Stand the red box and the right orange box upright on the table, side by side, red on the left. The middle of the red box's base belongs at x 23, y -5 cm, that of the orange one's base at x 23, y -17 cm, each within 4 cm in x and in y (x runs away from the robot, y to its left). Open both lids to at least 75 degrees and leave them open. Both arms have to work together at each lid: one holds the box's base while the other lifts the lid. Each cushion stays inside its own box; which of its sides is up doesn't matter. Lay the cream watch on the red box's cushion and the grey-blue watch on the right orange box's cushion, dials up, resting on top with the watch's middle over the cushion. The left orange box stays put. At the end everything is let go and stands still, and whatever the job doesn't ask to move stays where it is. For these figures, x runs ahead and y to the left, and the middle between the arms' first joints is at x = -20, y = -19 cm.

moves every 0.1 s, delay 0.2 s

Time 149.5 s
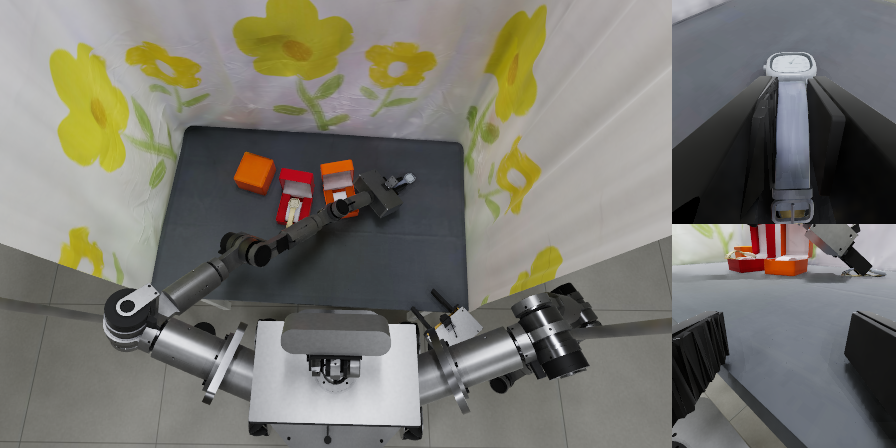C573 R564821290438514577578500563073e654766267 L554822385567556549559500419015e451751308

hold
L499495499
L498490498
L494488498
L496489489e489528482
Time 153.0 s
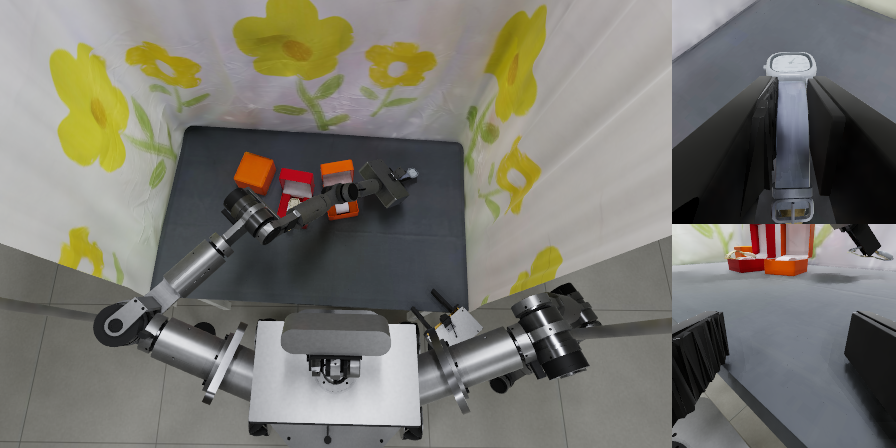C573 R564821290438514577578500563073e654766267 L555811386560567544557503418015e460723317

hold
L498499497
L496498495501499500500
L493496489501498498500
L490493484501498497500
L485490479499497496500
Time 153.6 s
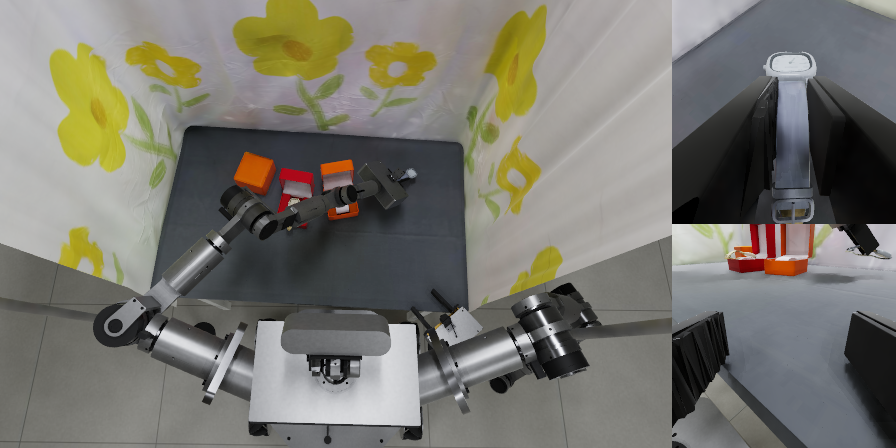C573 R564821290438514577578500563073e654766267 L554810385560566546558504419015e457721320

L483491470500497495500
L477487468502495494500
L473488465502495495500
L473490468501493496500
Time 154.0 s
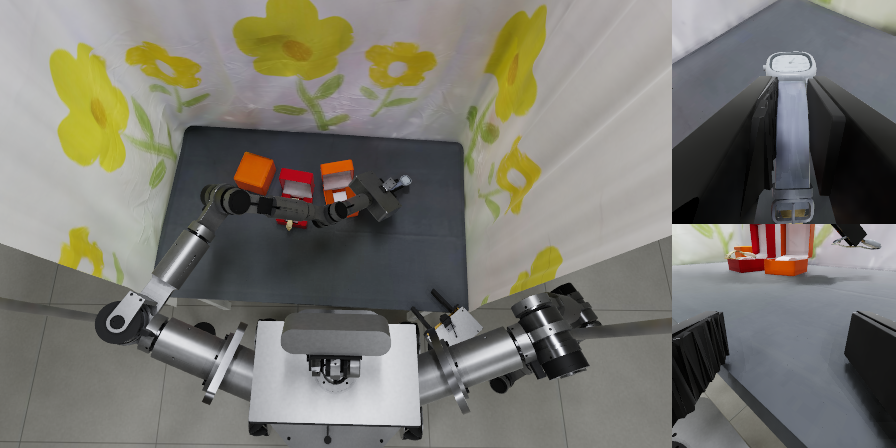C573 R564821290438514577578500563073e654766267 L547805375561561550562503422015e442719331

L474491474501489497500
L475494478500485499500
L477496481499483500500
L476496483500482500500
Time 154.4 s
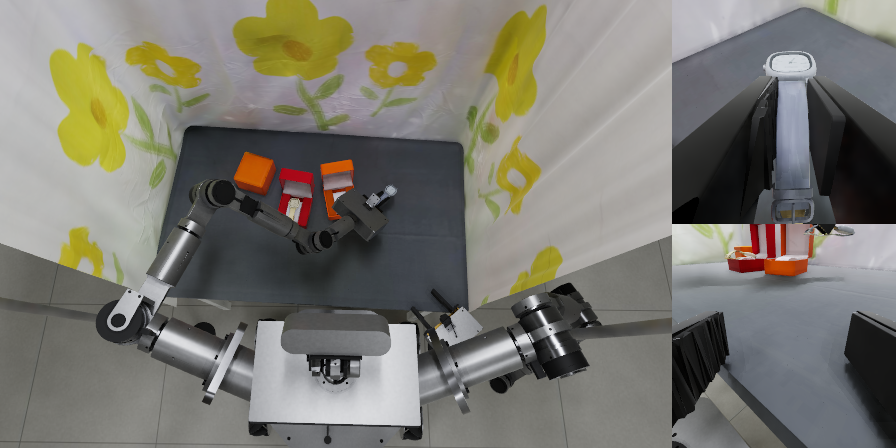C573 R564821290438514577578500563073e654766267 L535800364556556561573502432015e435719335

L476497483500482500500
L476498487500482500500
L478500488500482499500
L479501492500482500500
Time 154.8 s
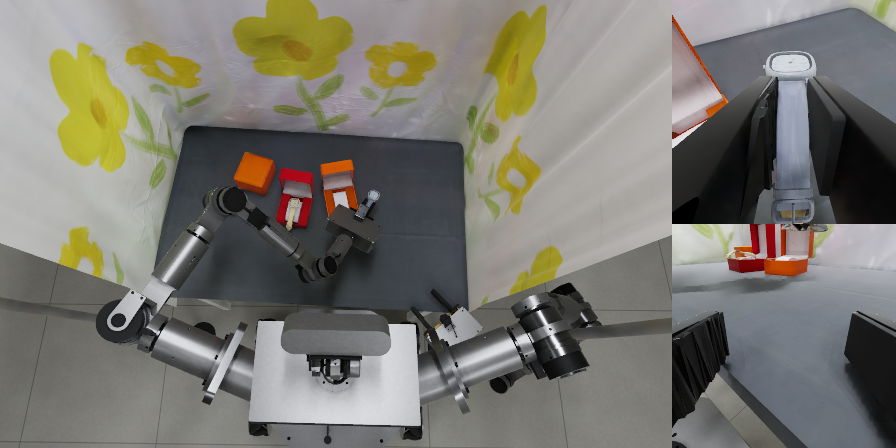C573 R564821290438514577578500563073e654766267 L523798357536555575589502455015e442721331

L479502496500482500500
L482505501500482499500
L482509506499482500500
L484510510500482500500
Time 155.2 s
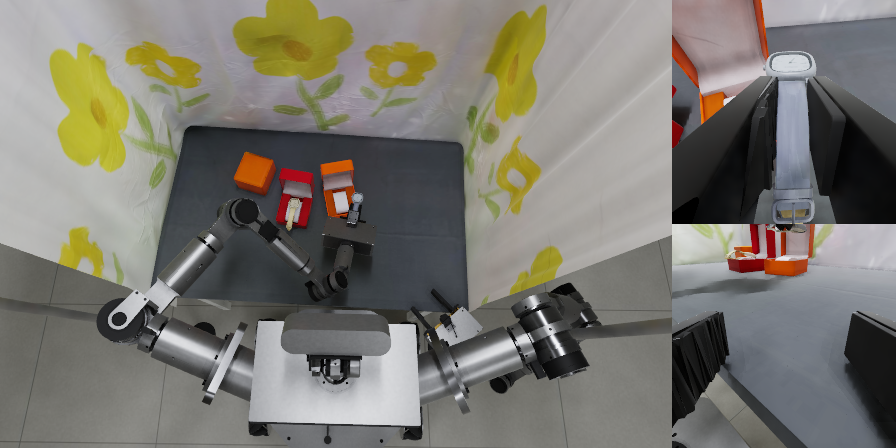C573 R564821290438514577578500563073e654766267 L512799356511555583599501486015e449726325

L487510512500483500500
L490510510500487500500
L492510509500490500500e505514490
L494514509500495500500e500514493
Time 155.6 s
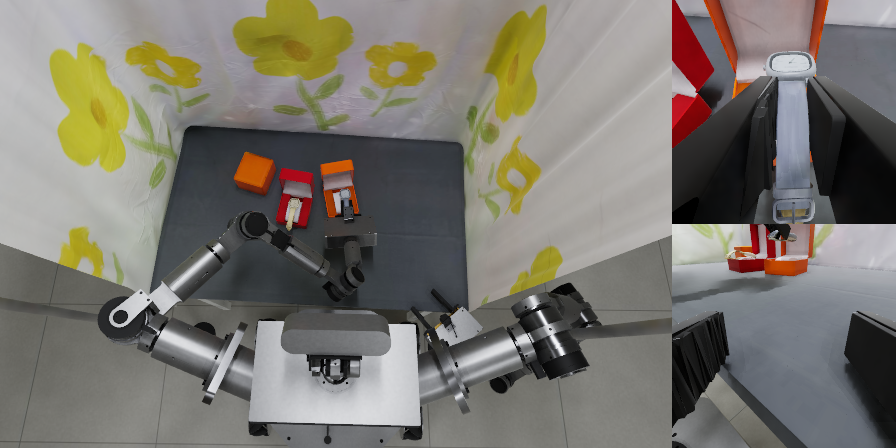C573 R564821290438514577578500563073e654766267 L507803360492555583600501509015e452731320

L496518508
L497513507
L498508504
L499503501
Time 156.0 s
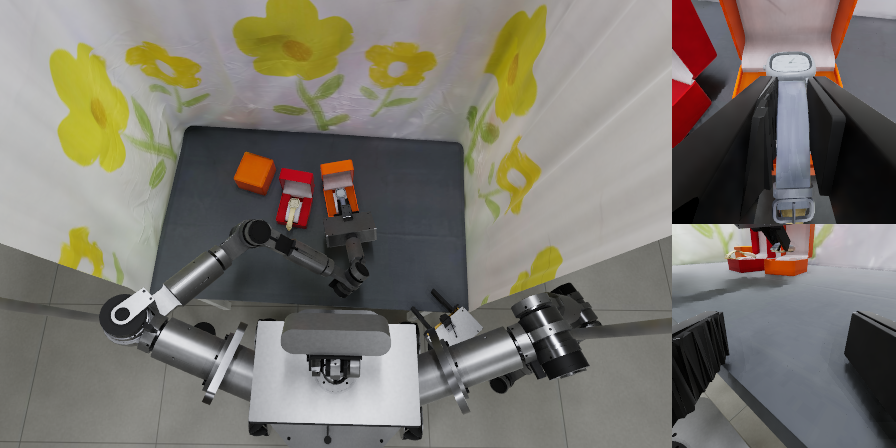C573 R564821290438514577578500563073e654766267 L504809364486556582599501516015e453736317

hold
hold
hold
L500501500
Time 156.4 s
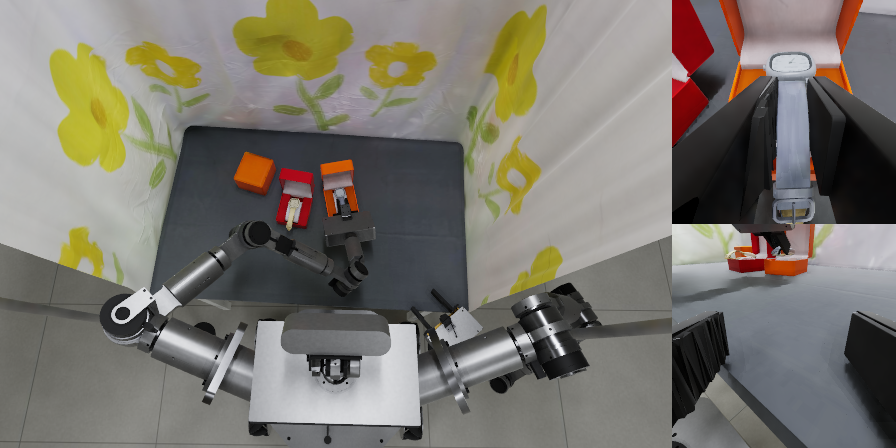C573 R564821290438514577578500563073e654766267 L504810364486556582599501516015e453736317

L500502500
L500502500
L500503500
hold
L500502500
L500502500
L500502500
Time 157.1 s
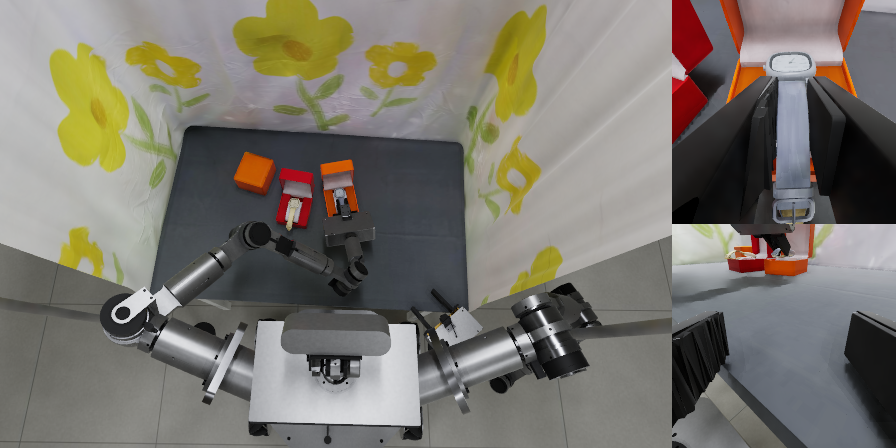C573 R564821290438514577578500563073e654766267 L504811364486555582599501516015e453737316

hold
hold
hold
hold
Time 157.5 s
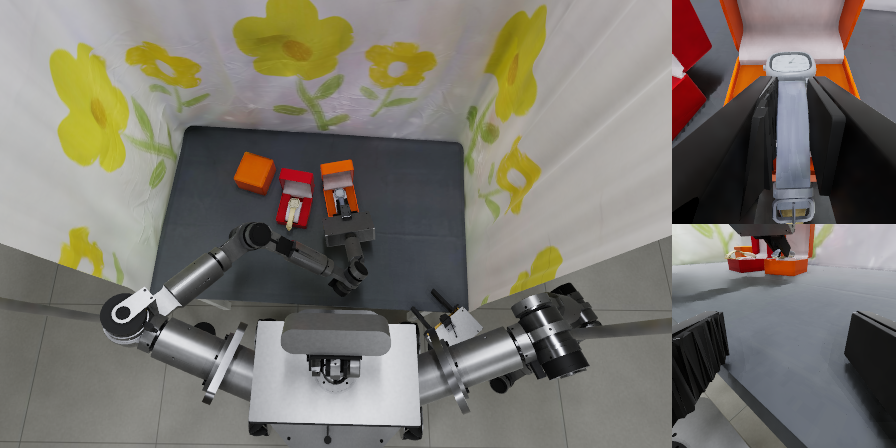C573 R564821290438514577578500563073e654766267 L504812364486555582599501516015e453737316

L500500500500500500518
L500500500500500500518
L500500500500500500505
hold
hold
